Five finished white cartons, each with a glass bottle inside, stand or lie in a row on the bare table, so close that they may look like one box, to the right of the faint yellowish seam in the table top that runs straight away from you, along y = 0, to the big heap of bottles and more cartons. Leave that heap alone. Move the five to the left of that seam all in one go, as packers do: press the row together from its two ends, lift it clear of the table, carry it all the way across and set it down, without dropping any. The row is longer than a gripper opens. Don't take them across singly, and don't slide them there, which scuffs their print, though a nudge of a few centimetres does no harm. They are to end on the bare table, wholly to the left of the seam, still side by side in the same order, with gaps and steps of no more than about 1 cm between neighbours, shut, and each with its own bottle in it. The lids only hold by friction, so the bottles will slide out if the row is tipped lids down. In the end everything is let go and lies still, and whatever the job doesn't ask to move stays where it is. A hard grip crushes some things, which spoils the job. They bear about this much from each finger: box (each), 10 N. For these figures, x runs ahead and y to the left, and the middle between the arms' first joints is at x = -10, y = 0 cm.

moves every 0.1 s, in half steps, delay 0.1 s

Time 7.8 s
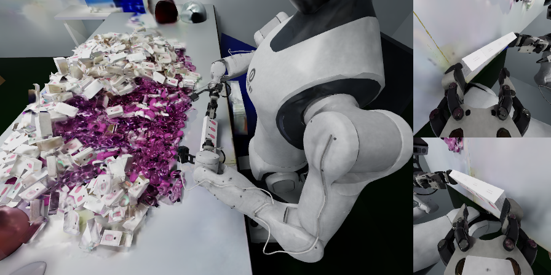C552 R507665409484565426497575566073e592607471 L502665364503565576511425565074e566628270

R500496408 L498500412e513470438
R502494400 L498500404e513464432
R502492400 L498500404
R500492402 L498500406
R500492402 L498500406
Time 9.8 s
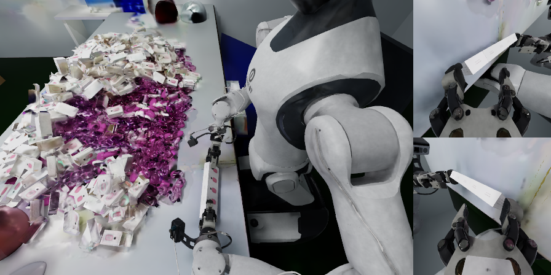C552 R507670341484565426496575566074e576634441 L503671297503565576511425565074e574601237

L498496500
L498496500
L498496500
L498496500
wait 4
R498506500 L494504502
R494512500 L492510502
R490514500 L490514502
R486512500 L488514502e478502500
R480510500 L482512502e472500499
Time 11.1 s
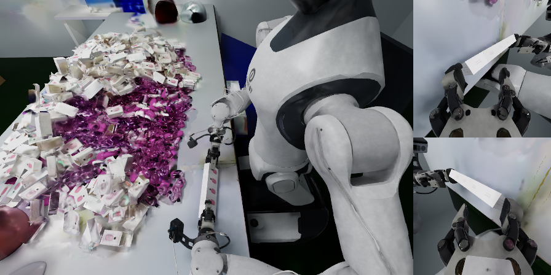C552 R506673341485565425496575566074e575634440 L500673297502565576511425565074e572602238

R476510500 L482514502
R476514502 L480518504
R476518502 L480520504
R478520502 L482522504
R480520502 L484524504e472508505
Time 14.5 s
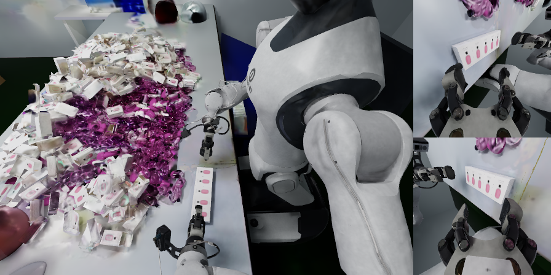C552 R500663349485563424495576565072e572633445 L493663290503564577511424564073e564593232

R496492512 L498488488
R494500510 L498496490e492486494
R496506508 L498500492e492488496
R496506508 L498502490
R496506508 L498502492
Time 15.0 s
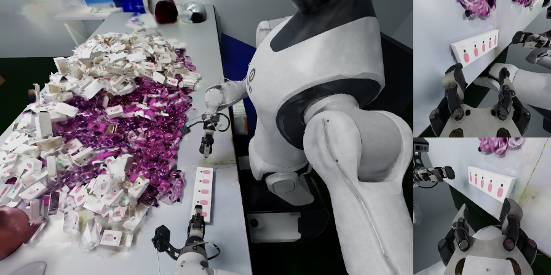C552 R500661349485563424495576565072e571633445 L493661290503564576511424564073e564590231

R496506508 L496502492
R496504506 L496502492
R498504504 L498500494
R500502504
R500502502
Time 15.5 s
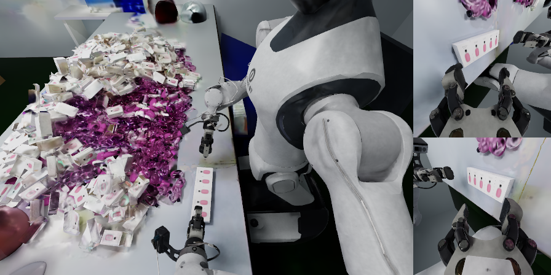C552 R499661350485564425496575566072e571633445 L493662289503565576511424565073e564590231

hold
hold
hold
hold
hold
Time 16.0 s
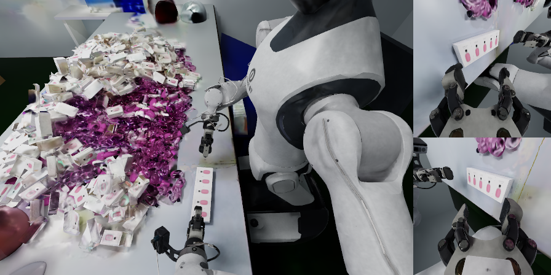C552 R499661350484564425496575566072e571633446 L493662289503565576511424565073e564590231

hold
hold
hold
hold
hold
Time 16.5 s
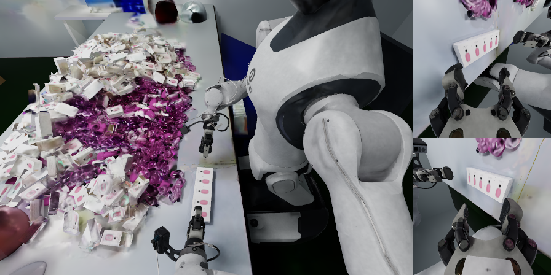C552 R499661350485564425496575566072e571633446 L493662289503565576511424565073e564590231

hold
hold
hold
hold
hold
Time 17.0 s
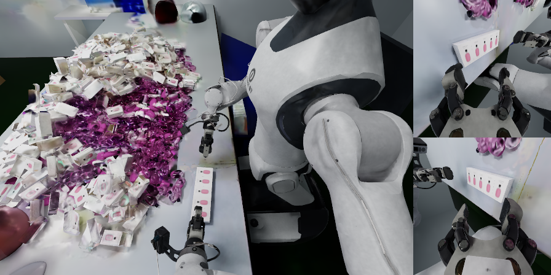C552 R499661350485564425496575566072e571633446 L493662289503565576511424565073e564590231

done
